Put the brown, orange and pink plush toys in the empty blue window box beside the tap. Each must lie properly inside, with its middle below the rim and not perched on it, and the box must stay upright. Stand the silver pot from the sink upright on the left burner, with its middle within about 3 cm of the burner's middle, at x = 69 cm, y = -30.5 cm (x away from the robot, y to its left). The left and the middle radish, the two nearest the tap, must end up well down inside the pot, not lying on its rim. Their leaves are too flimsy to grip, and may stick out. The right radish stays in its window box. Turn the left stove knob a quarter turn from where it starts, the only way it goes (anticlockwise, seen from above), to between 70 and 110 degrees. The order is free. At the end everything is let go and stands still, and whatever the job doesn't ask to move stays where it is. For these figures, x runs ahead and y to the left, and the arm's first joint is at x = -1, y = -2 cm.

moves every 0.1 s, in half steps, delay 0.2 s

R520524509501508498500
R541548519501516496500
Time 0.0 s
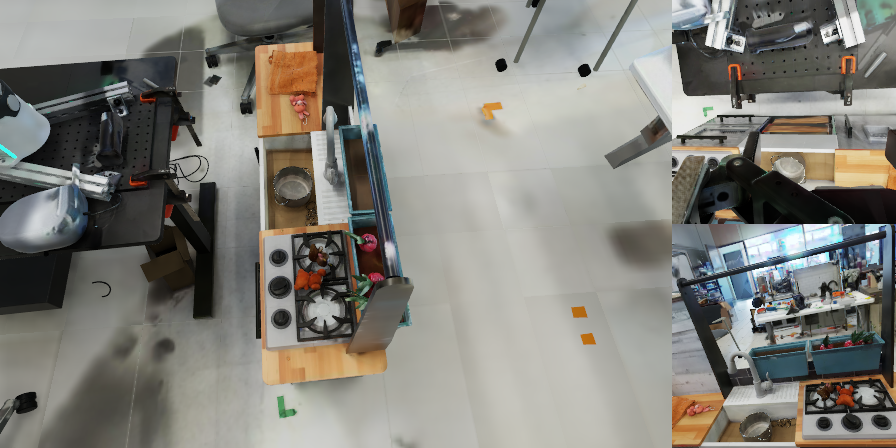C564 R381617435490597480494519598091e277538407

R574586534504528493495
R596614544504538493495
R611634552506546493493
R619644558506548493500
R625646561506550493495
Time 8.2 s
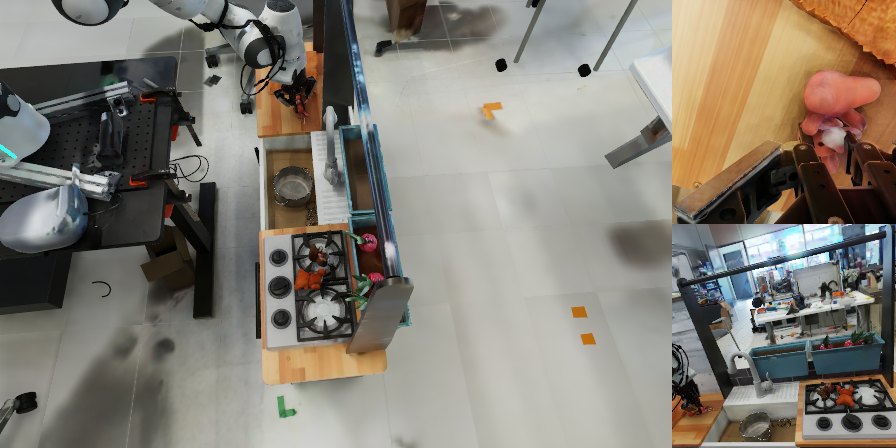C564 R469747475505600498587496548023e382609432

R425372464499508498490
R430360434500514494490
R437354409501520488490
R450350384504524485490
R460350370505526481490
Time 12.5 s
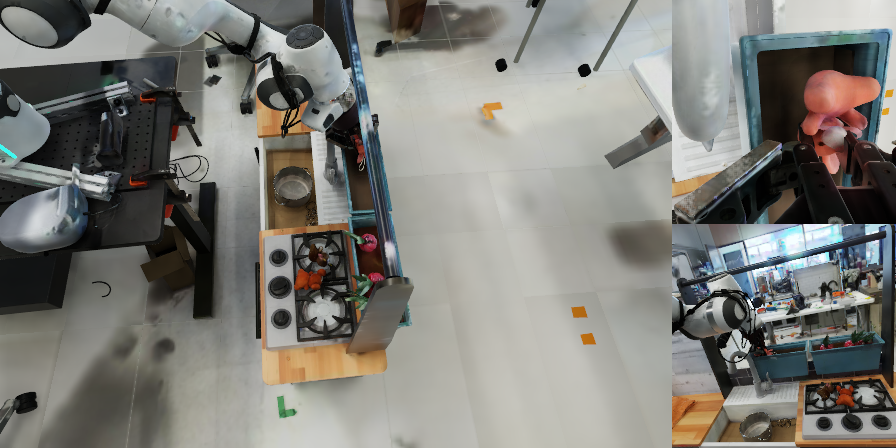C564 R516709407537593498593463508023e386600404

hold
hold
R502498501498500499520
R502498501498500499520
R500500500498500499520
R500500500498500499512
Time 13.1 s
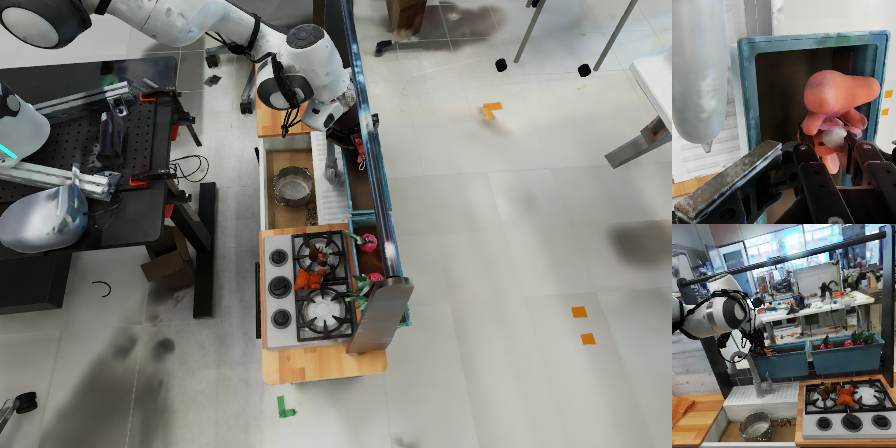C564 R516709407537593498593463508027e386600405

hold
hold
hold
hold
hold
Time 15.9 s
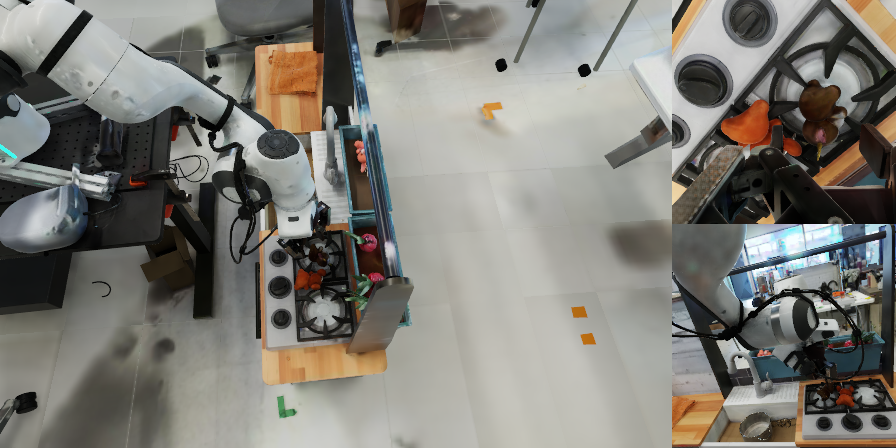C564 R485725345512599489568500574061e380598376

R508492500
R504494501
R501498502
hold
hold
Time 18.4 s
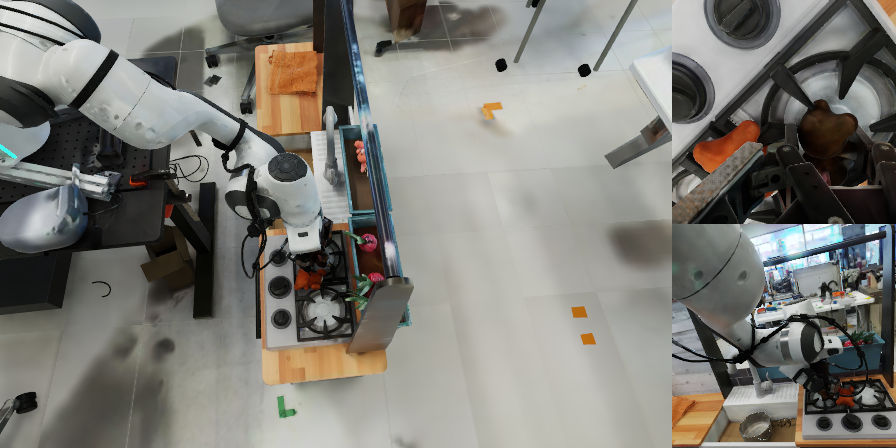C564 R487739345512599489562501579037e382613376

R507498498501500496474
R504500499501500498474
R504500499501500498474
R504500499
hold
hold
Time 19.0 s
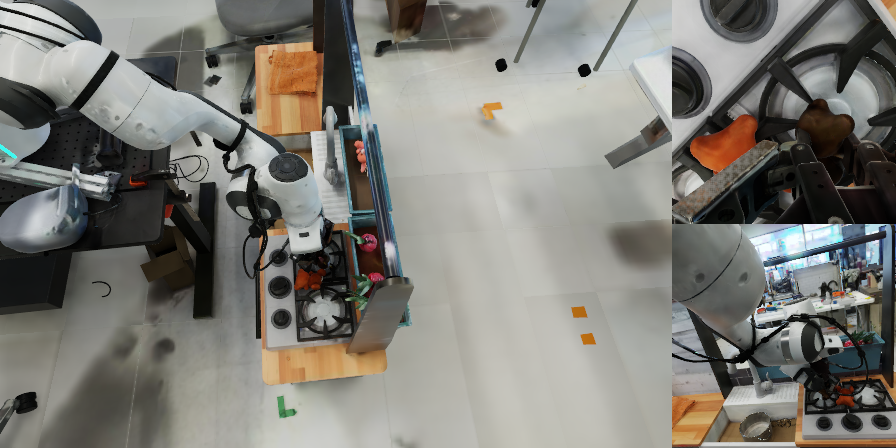C564 R488739344512599489562501579026e382614376

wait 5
R500470500
R498440499
R498392508499492496490
R495354519497486495490
R492330547496470491490
R488320569493458488490
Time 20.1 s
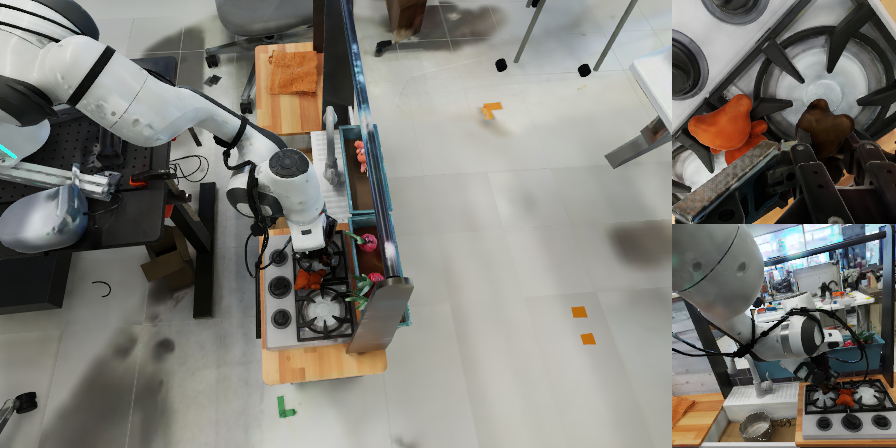C564 R491733344515598489561499579026e381610376

R486328593492446483490
R484340608490438481490
R500368620490440481490
R517394624490442483490
R545432628489452485490
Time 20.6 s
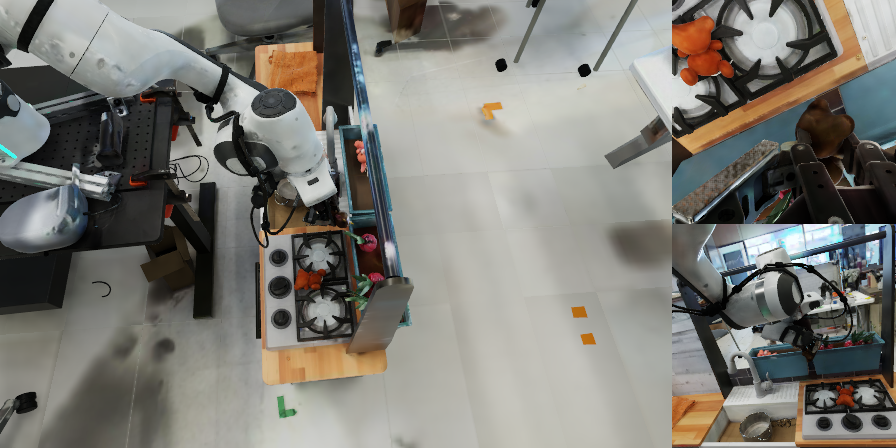C564 R499703357529595491535497594026e378588378

R570462628491460487490
R580502614492470490490
R590532598494476492490
R573570562496486499490
R554594531497492503490
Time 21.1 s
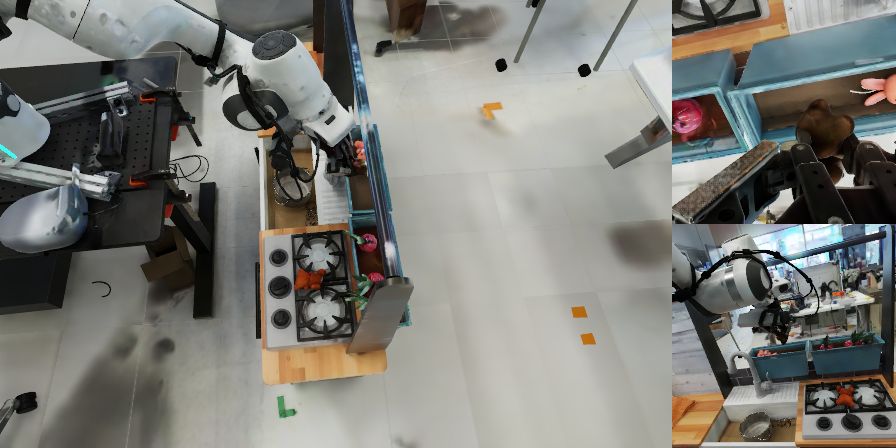C564 R509691381539592497508500600026e378584383

R536598505497496505490
R524592494
R519572492
R516556496
R513530499
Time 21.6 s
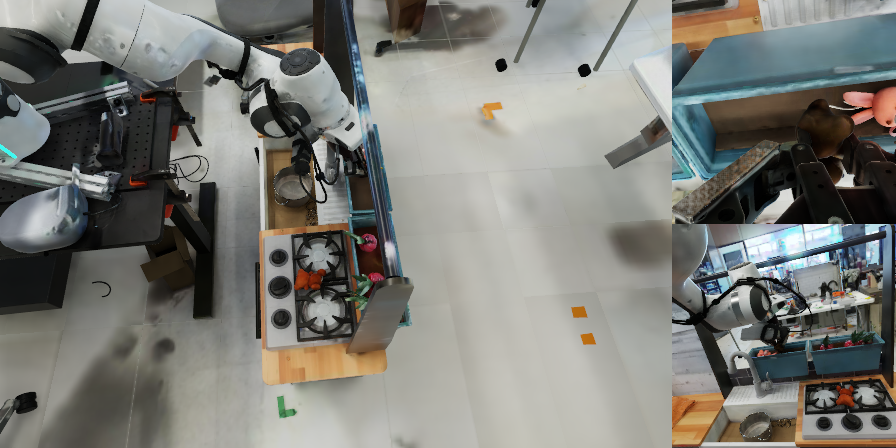C564 R516706388538593499502500600026e384600387

R510514501
R508502502
R506498502
hold
hold
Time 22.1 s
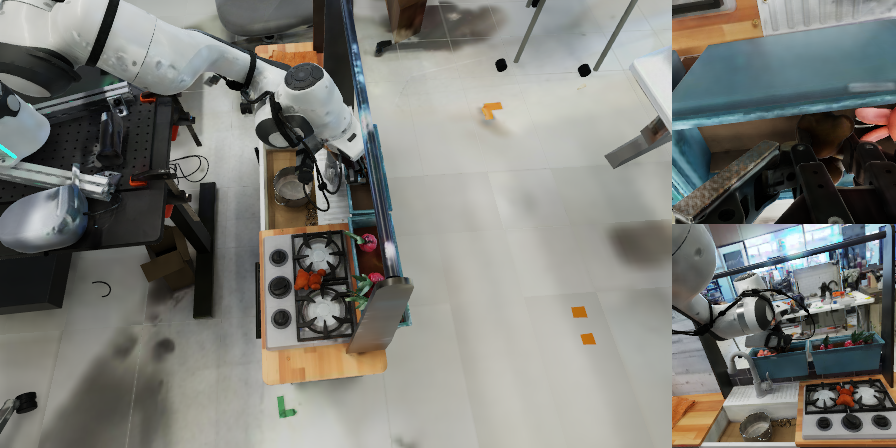C564 R517712387538593499502500600026e385607388

hold
hold
hold
hold
hold
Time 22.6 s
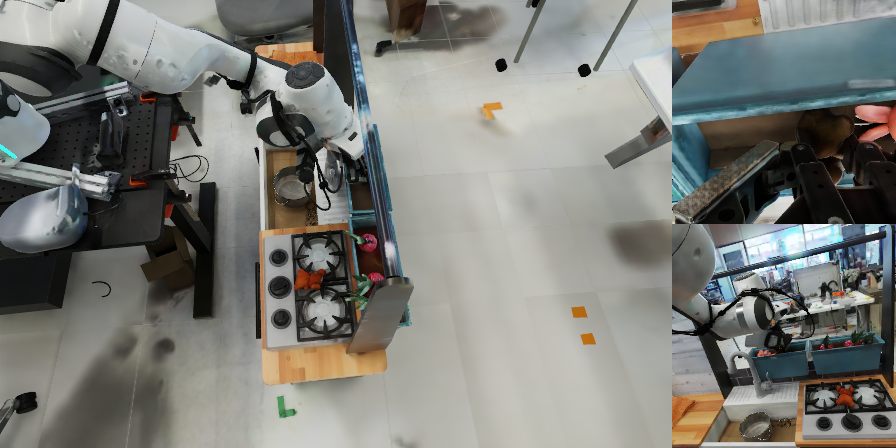C564 R518712388538593499502501600026e385607388

hold
hold
hold
hold
hold
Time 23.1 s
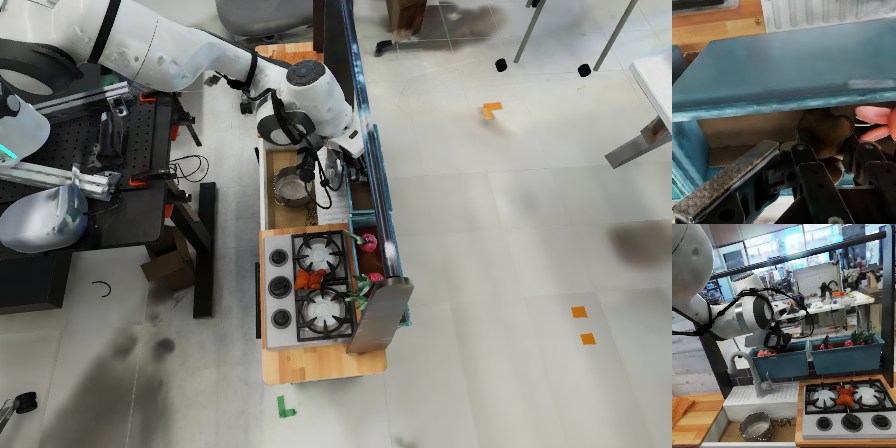C564 R518712387538593497501502600025e385607389

hold
R499500502502502501523
R499500502502502501523
R499500502502502501523
R499500502502502501515
R499500502502502501506
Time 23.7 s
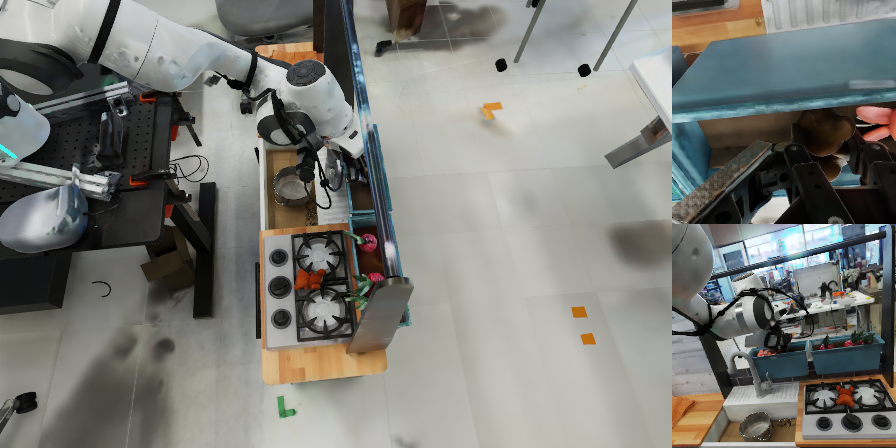C564 R518712387537593497502502600038e385607389

hold
hold
hold
hold
hold
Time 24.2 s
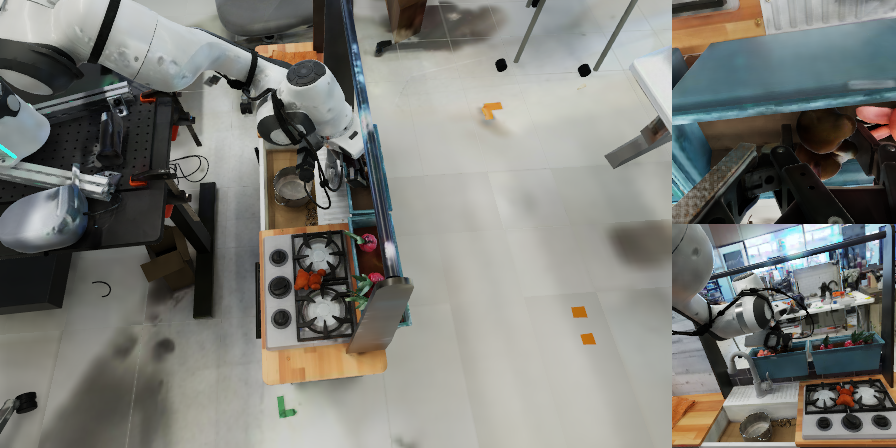C564 R518712387537593497503502600048e385607389

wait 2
R494468500
R485436500
R466392487
R440358476501500504500
R405384430501506511500
R374424391502510517500
R356482361503512521508
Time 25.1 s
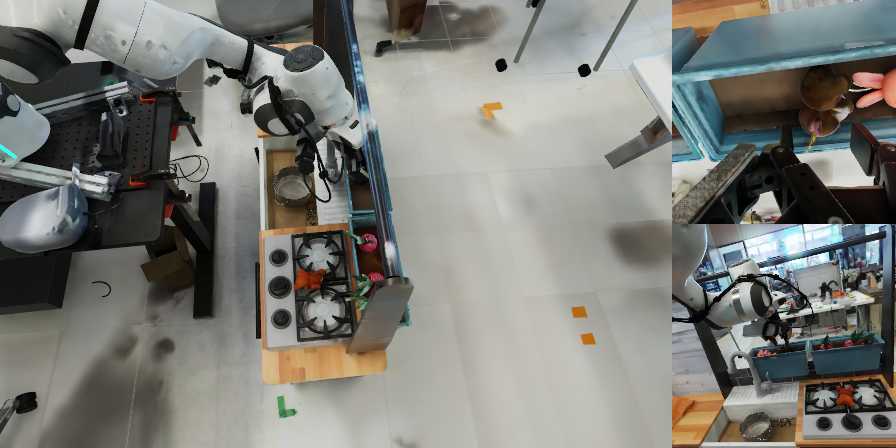C564 R518700385539592497504501600048e383599387

R353524352502514523508
R364556357503512521509
R377570362503510521500
R390578368501508519505
R402582367501508519500
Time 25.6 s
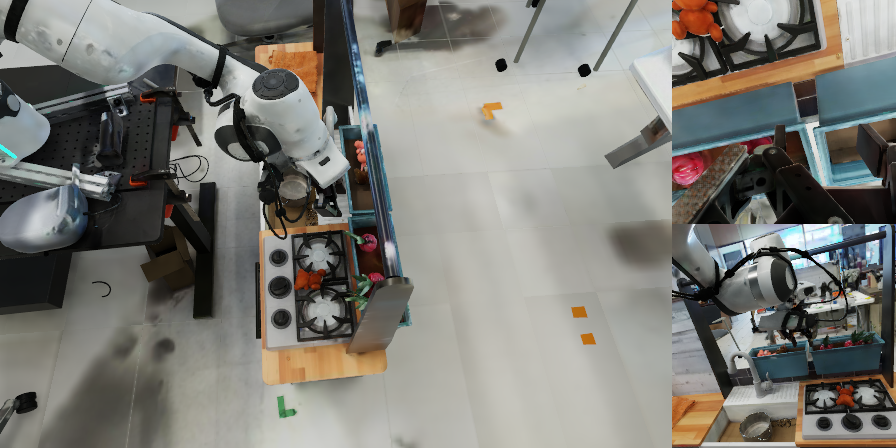C564 R499699357528596494516501599058e376586376

R426596386502506515500
R447612401501506513500
R479610437500500506500
R503604466
R514570487
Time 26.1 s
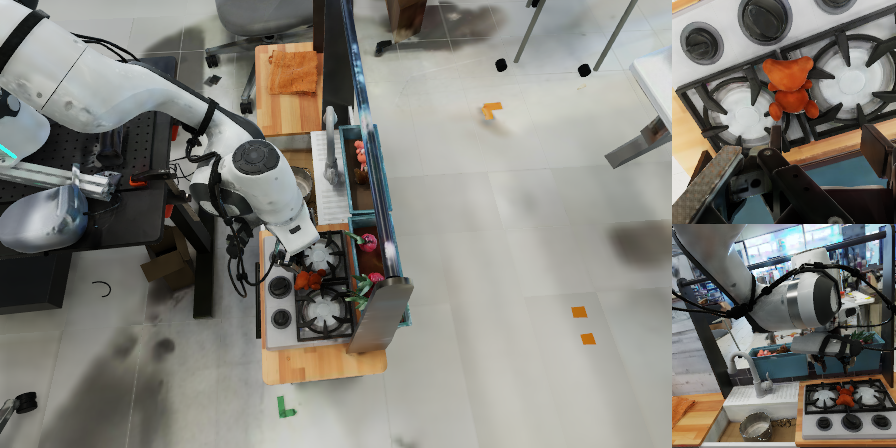C564 R482715334516598493525503597062e374592367

R517538492
R516510494499494498500
R514498493499494498500
R509494496
R503498497498494499500
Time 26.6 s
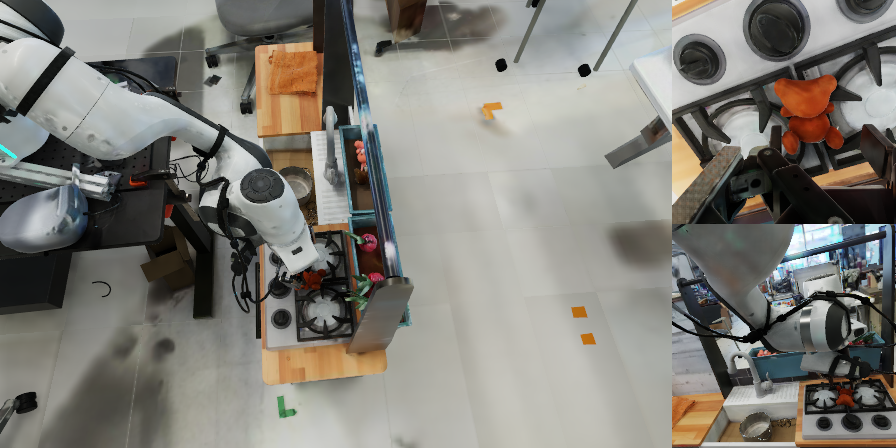C564 R482727331515599493526502597062e376602366

R501500498500494500500
R499502498499494502500
R499502498499494502500
R501502498500494500500
R500502500498494499500
R500502500498494499500
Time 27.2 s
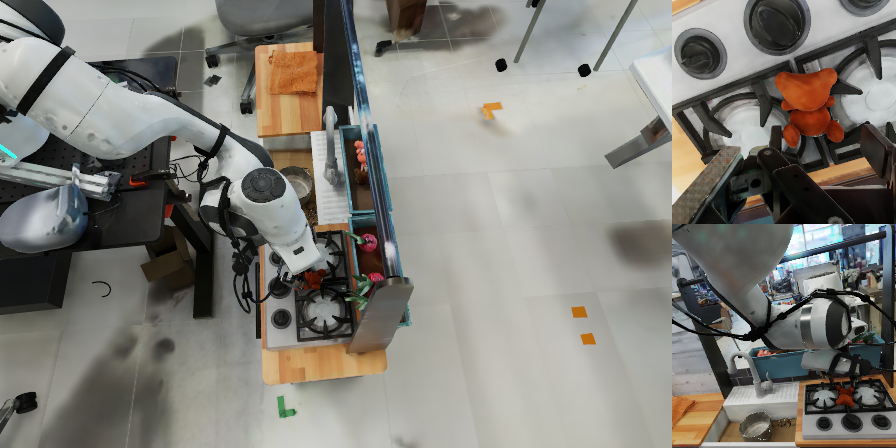C564 R483726331515599493526502596062e376603366

R503528497498494499500
R506554493
R509572490
R513580489
R515568489
R518554488
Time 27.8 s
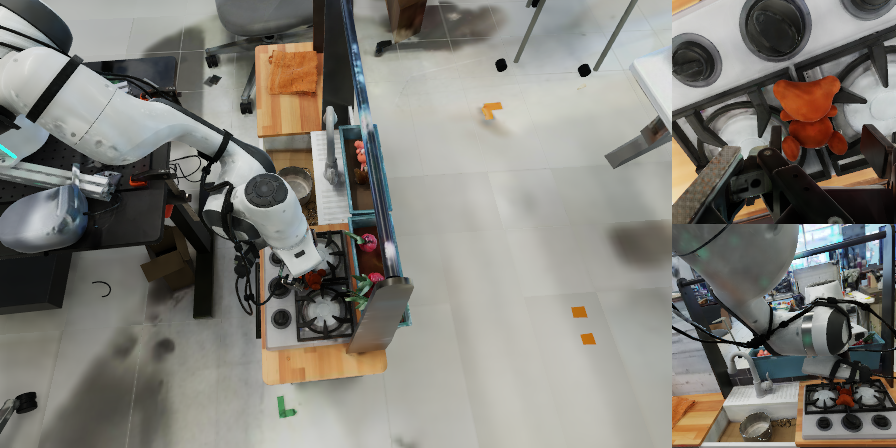C564 R483732331515599494527502596062e377607366

R517532490499494498460
R513514489499494498460
R509504490498494499460
R506500493498494499460
R503500495498494499460
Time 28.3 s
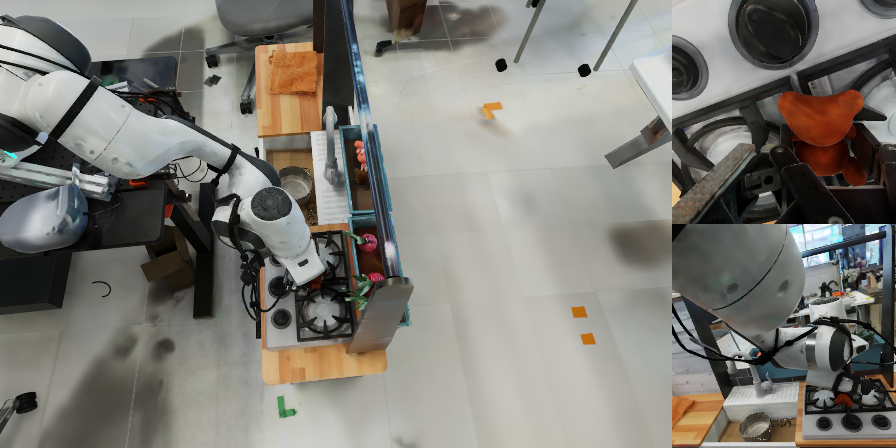C564 R485740330516599494527502596044e377617367

R503500497498494499466
R501502496498494499467
R499502496500494500467
R499502496
R499502496
R499502496
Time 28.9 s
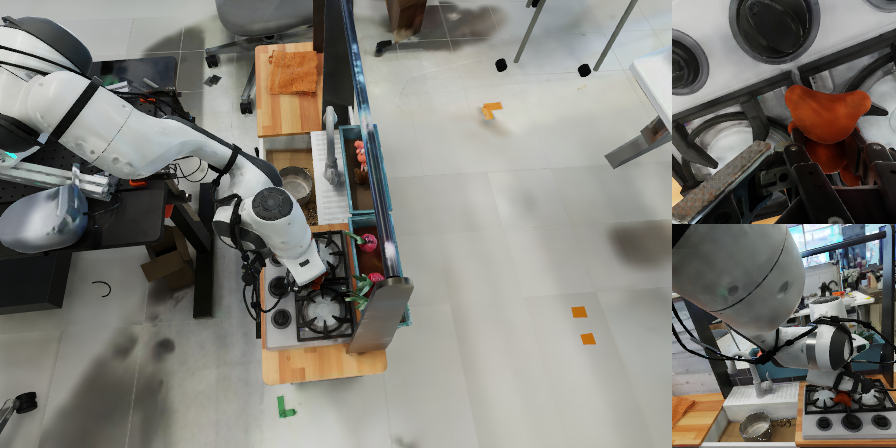C564 R485740330516599494527502596034e378618367

R499502496
R499502496
R499502496
hold
hold
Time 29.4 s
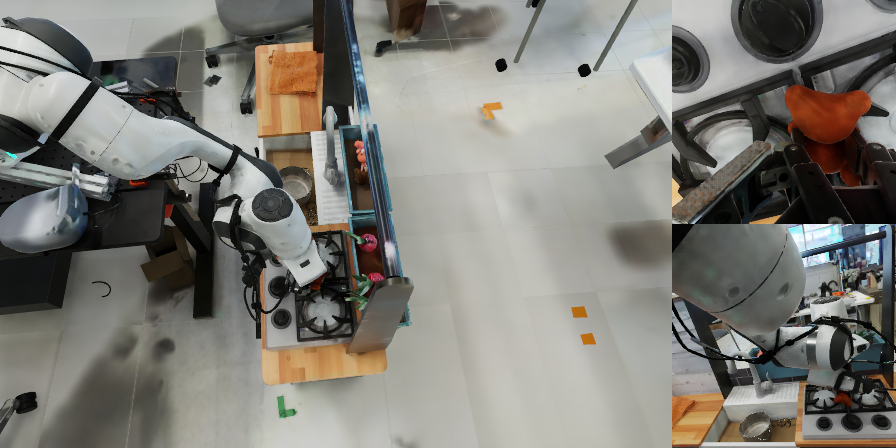C564 R485740330516599494525502597034e378618367

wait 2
R498468499
R498436499
R499386512499498498490
R499346527499494496490
R501324558498486491490
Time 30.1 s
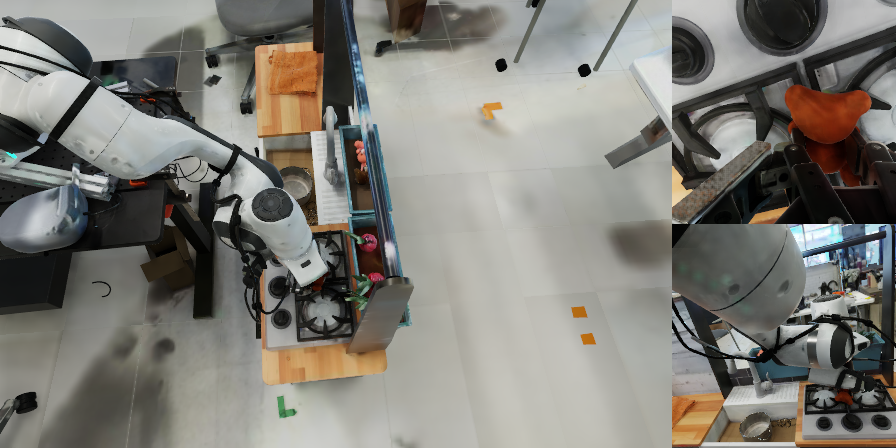C564 R487737329517598493524503597034e377616367

R504316586497478487490
R510326612497470481490
R511340625497466479490
R527370635495466478490
R542394641495468480490
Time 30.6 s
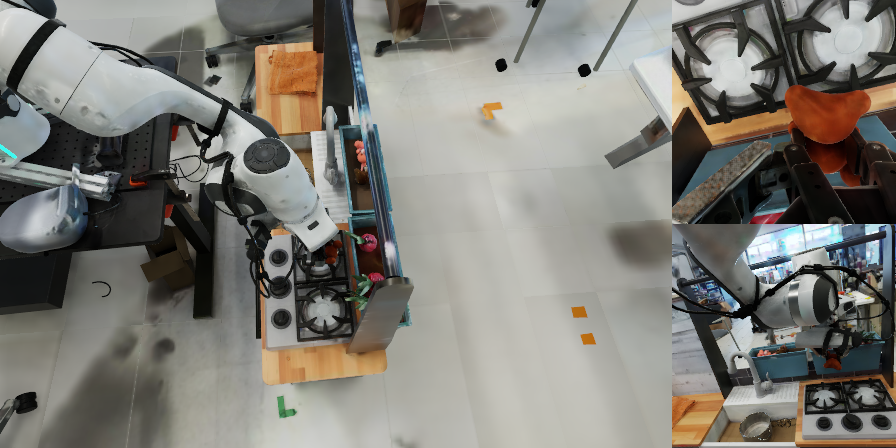C564 R495708338527596494514503599034e376595369

R566432645494474484490
R588462647494478484490
R596500630493482488490
R601530611494486490490
R578568566495492495490
